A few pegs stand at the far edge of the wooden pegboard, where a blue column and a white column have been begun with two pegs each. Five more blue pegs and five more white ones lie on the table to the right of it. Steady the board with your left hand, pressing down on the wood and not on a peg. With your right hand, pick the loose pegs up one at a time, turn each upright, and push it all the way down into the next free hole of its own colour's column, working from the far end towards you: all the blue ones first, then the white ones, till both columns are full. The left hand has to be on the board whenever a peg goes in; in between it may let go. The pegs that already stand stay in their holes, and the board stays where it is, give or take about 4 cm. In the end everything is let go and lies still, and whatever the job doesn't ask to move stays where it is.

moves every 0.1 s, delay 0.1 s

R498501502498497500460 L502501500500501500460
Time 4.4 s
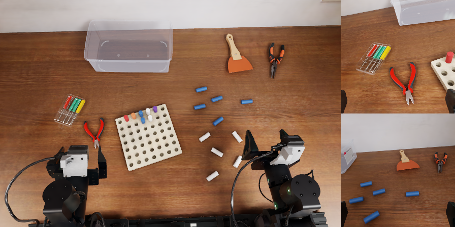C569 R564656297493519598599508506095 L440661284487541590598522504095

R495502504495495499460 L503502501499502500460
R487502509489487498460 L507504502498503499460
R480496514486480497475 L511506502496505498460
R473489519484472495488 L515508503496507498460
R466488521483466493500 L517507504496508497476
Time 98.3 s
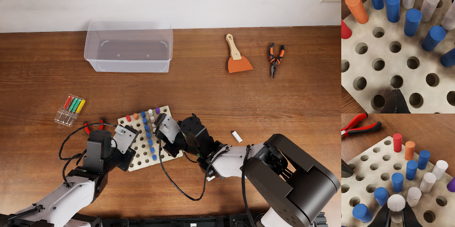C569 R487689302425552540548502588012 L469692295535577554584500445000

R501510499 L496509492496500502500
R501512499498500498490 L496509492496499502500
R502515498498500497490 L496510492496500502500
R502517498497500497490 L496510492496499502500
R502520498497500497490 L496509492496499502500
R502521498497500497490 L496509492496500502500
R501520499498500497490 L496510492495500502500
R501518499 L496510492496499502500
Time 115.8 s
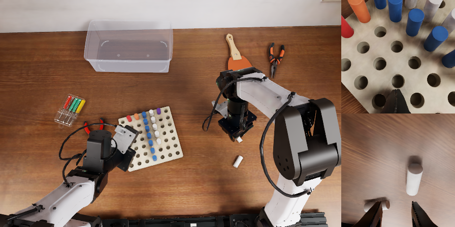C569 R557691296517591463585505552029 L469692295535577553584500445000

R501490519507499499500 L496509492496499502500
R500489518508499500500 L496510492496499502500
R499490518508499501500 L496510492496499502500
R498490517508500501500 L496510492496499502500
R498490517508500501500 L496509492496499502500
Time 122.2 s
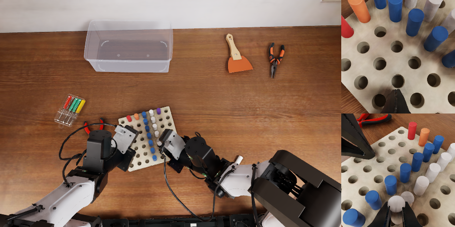C569 R491689291426552543550500587012 L469692295535577553584500445000

R498496497 L496509492496499502500
R498495499 L496510492496500502500
R499496500 L496510492496499502500
R500497500 L496509492496499502500
L496509492496500502500
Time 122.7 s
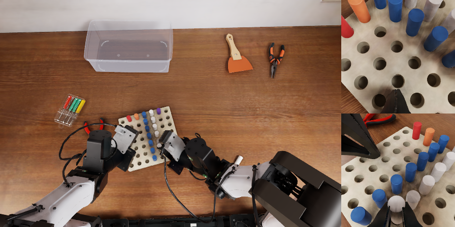C569 R491688290425551541549501587012 L469692295535577553584500445000

L496509492496500502500
L496510492496500502500
L496509492496499502500
R500502500500500499490 L496509492496499502500
R501504499 L496510492496499502500
R501506498499500498490 L496510492496499502500
R501508498498500497490 L496510492496499502500
R502510498498500497490 L496509492496499502500
R502512498498500496490 L496509492496499502500
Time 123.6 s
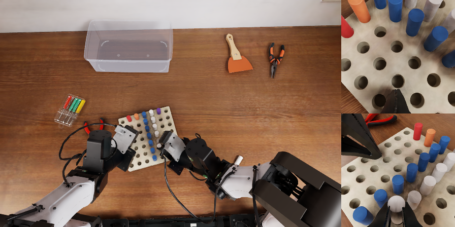C569 R491688289425551541549502587012 L469692295535577553584500445000

R503513498498500496490 L496510492496499502500
R503515498497500496490 L496510492496500502500
R503518498497500496490 L496510492496500502500
R504521498497500495490 L496509492496499502500
R503520499497500496490 L496509492496499502500
R502519499498500496490 L496509492496500502500
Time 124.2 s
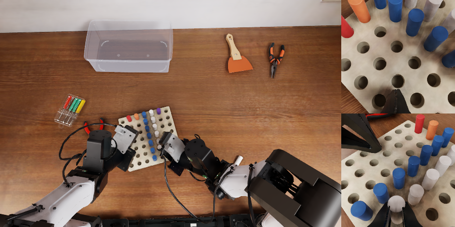C569 R491691289425553540548502587012 L469692295535577553584500445000

R503518499498500496490 L496509492496499502500
R504517498497500496490 L496509492496499502500
R503514498498500496490 L496510492496500502500
R503513498498500496490 L496510492496499502500
R503513498498500496490 L496509492496500502500
R503513498498500496490 L496509492496499502500
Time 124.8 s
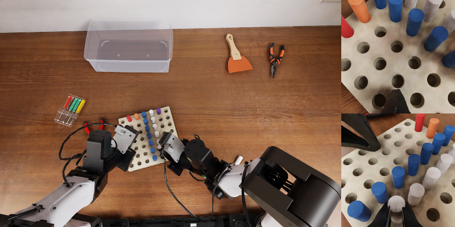C569 R491692289425553540549502587012 L469692295535577553584500445000

R503512498498500496490 L496509492496499502500
R503509498498500497490 L496510492496499502500
R503507499 L496510492496499502500
R503506499 L496510492496499502500
R503506499 L496509492496499502500
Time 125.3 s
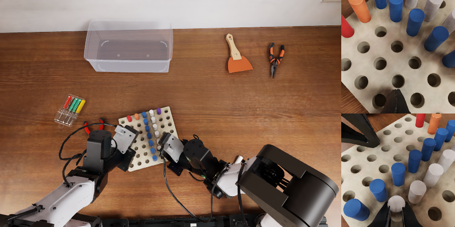C569 R491694289426554540548502587012 L469692295535577553584500445000

R503505499 L496509492496499502500
R502504499 L496510492496499502500
R502504499 L496510492496499502500
R502504499 L496510492496499502500
R502504499 L496509492496499502500
R502504499 L496509492496499502500
R502504499 L496510492496499502500
R502504499 L496509492496499502500
R502503499 L496510492496499502500
R502503499 L496510492496499502500
R502503499 L496510492496499502500
R502503499 L496509492496499502500
R501502500500500499514 L496509492496499502500
R500501500500500500514 L496510492496499502500
R502497499500500500510 L496510492496499502500
R502490498 L496510492496499502500
R507481495501497500500 L496509492496499502500
R512472492500494498500 L496509492496499502500
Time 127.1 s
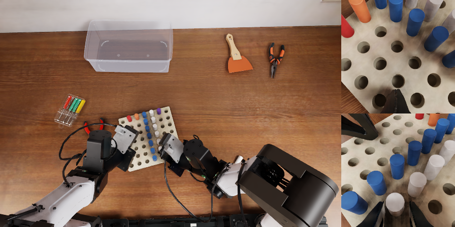C569 R493696288429559538548503587024 L469692295535577553584500445000

R517462490499487494500 L496510492496500502500
R518454493500482492500 L496510492496499502500
R517451500503475491500 L496509492496499502500
R513449508506469491500 L496509492496499502500
R513453514510465491505 L496510492496499502500
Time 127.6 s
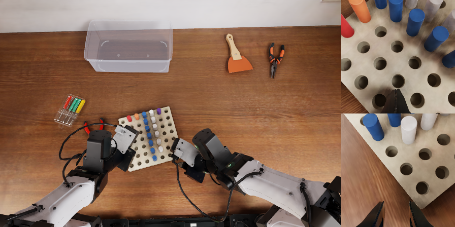C569 R511694277446583511536511593024 L469692295535577553584500445000

R514460517513463491505 L496509492496499502500
R518469518516462490500 L496510492496499502500
R522477518517462487500 L496510492496499502500
R528483519519463484500 L496510492496499502500
R531485522521464482500 L496509492496499502500
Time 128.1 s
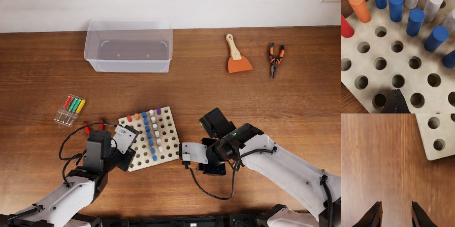C569 R526687273469594486495513599029 L469692295535577553584500445000

R534487524523465481500 L496509492496499502500
R536488524524466480500 L496510492496499502500
R538488523526467480500 L496509492496499502500
R540488521528468480500 L496510492496499502500
R542494515528468480500 L496510492496499502500
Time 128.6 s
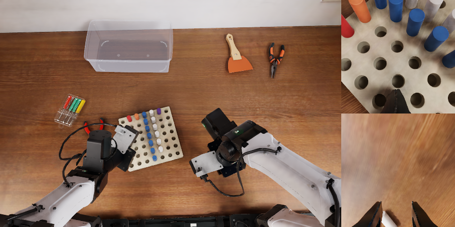C569 R544687275502600495456505590029 L469692295535577553584500445000

R541498514529468480500 L496510492496499502500
R533501517528471483500 L496510492496499502500
R528502516527474485500 L496509492496500502500
R518499516521481489500 L496509492496500502500
R510495515516487492500 L496510492496499502500
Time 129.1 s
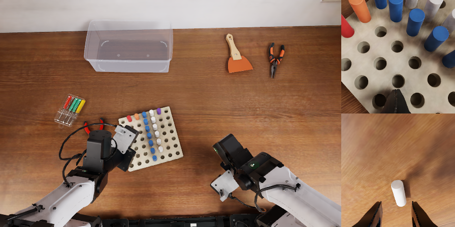C569 R560691276521595525427498568029 L469692295535577553584500445000

R501490517513492497500 L496510492496499502500
R497489515511496500500 L496510492496499502500
R494488515510498502500 L496509492496499502500
R493489515510499504500 L496509492496499502500
R492489514510499504500 L496510492496500502500
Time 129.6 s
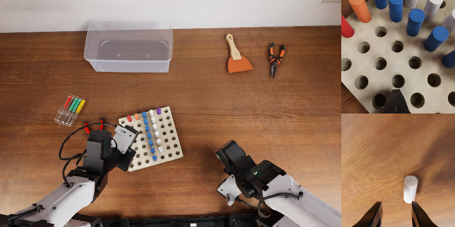C569 R564692277526592531421502561029 L469692295535577553584500445000

R492489514510499504500 L496510492496499502500
R495492510507500503500 L496510492496499502500
R497495506504500502500 L496509492496499502500
R498497503 L496509492496499502500
R499498502 L496510492496499502500
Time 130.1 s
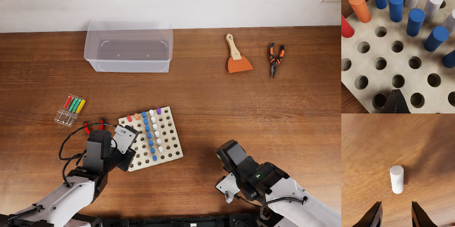C569 R562690280523590538420495560029 L469692295535577553584500445000

L496510492496499502500
L496510492496500502500
L496509492496499502500
L496509492496499502500
R499505500498500499500 L496510492496499502500
R499511499496500498500 L496510492496500502500
R500519498493500496500 L496510492496499502500
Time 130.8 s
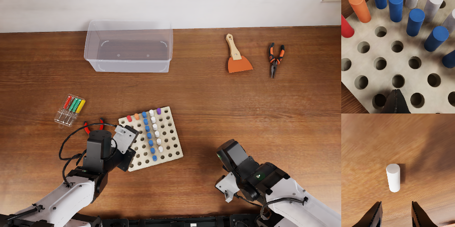C569 R562690281522590539420494560029 L469692295535577553584500445000

R500522497492500495500 L496509492496499502500
R501522496492500496500 L496509492496499502500
R501519496493500497500 L496510492496499502500
R501514496494500498500 L496510492496499502500
R501511495495500498500 L496510492496499502500
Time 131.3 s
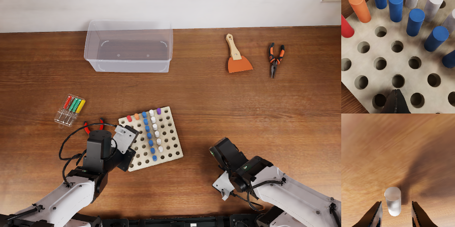C569 R561697281527591531420503560029 L469692295535577553584500445000

R500507496496500499496 L496509492496499502500
R500505497 L496509492496499502500
R500504498 L496510492496499502500
R499503498 L496510492496499502500
R500503498 L496510492496499502500
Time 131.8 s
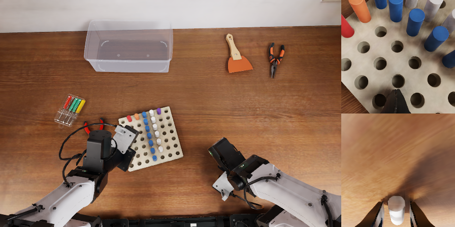C569 R562698280528591530420505560025 L469692295535577553584500445000

R500503498 L496510492496499502500
R499502498498500501490 L496510492496499502500
R499502498498500501490 L496509492496499502500
R500501497498500500480 L496509492496499502500
R500500498499500500484 L496510492496500502500
R500499498499500501489 L496509492496500502500
R500498498500500501489 L496510492496499502500
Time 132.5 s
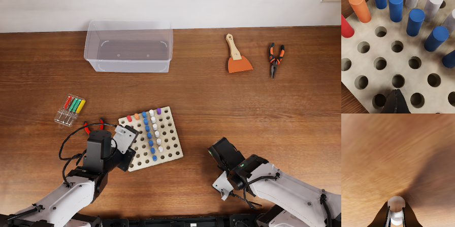C569 R562698281528591530420505560012 L469692295535577553584500445000

R498495499499500501489 L496510492496499502500
R497491499499501502490 L496510492496499502500
R494482500496506505490 L496509492496499502500
R489472504495511509490 L496509492496499502500
R477466511494519515490 L496510492496499502500
R467466513493525520490 L496510492496499502500
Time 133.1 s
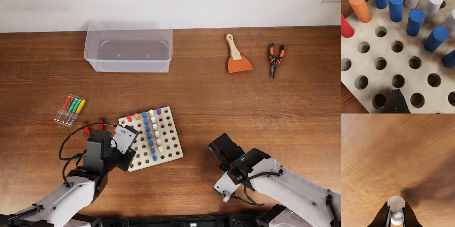C569 R561693277528595516425512565012 L469692295535577553584500445000

R459475511491529523490 L496510492496500502500
R455483507488531525490 L496510492496499502500
R453488504488532527490 L496509492496499502500
R451489503488533528490 L496509492496499502500
R450488503489533529490 L496510492496499502500
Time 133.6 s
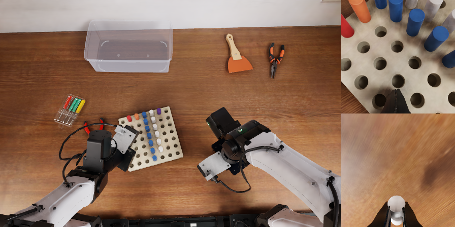C569 R546688279502600495449505586012 L469692295535577553584500445000

R449487503490534530490 L496510492496499502500
R448485505492534531490 L496510492496499502500
R449484505492534531490 L496509492496499502500
R452485500492533531490 L496509492496499502500
R455486495492533531490 L496510492496499502500
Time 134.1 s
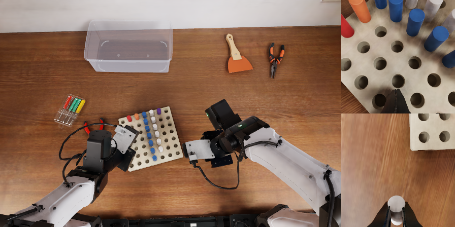C569 R527687281466594495482499598012 L469692295535577553584500445000

R456486495494532531490 L496510492496499502500
R456488493494531531490 L496510492496499502500
R459495492494531529490 L496509492496499502500
R463501493493531527490 L496509492496499502500
R470508495493529522490 L496510492496499502500
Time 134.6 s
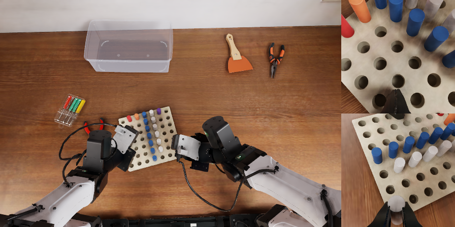C569 R503683284427565522521491597012 L469692295535577553584500445000

R476515499492529518490 L496509492496500502500
R485519500492525511490 L496510492496499502500
R491517501494521507490 L496509492496499502500
R497510504496516504490 L496510492496499502500
R500505505498512502490 L496510492496499502500
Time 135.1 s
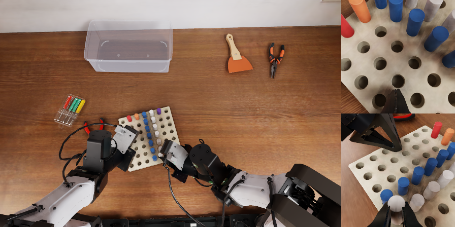C569 R492687282422552535540499591012 L469692295535577553584500445000

R502500505499509501490 L496510492496500502500
R502498503500506501490 L496509492496500502500
R501497503500505502490 L496509492496499502500
R501497502500504502490 L496509492496499502500
R501497501500503501490 L496510492496499502500
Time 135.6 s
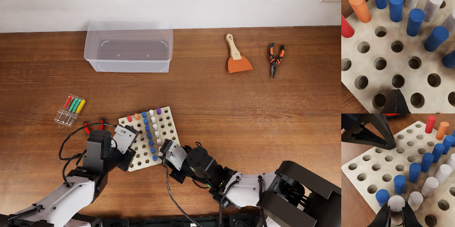C569 R492688283424552539547501588012 L469692295535577553584500445000

R501498501 L496510492496499502500
R501497501 L496510492496499502500
R500497500 L496509492496499502500
R500497500 L496509492496500502500
R499496500 L496510492496499502500
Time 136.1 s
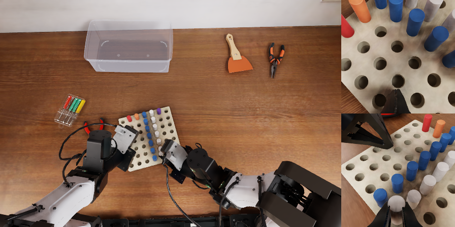C569 R492689283425553541549501587012 L469692295535577553584500445000

R499496500 L496509492496499502500
R499497500 L496510492496499502500
L496509492496499502500
L496510492496499502500
L496510492496499502500
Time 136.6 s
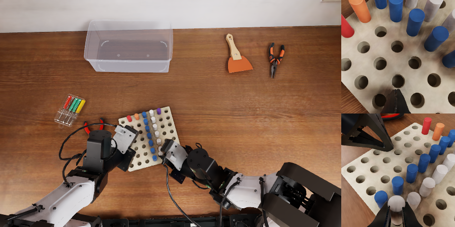C569 R492688283425552541549501587012 L469692295535577553584500445000

L496510492496499502500
R500502500 L496509492496499502500
R501504501499500499490 L496509492496499502500
R502507500 L496510492496499502500
R502508500498500498490 L496510492496500502500
R502511499498500498490 L496510492496499502500
R503512499498500497490 L496509492496499502500
R503514499497500497490 L496509492496499502500
R503513499498500497490 L496510492496499502500
R503515499497500497490 L496510492496499502500
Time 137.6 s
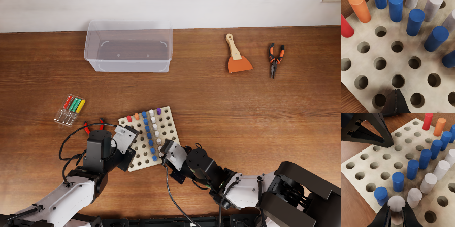C569 R493690283426554540549502587012 L469692295535577553584500445000

R503516499498500497490 L496510492496499502500
R502515500 L496509492496499502500
R503518499498500497490 L496509492496500502500
R504517498497500496490 L496509492496499502500
R504515498497500496490 L496510492496499502500
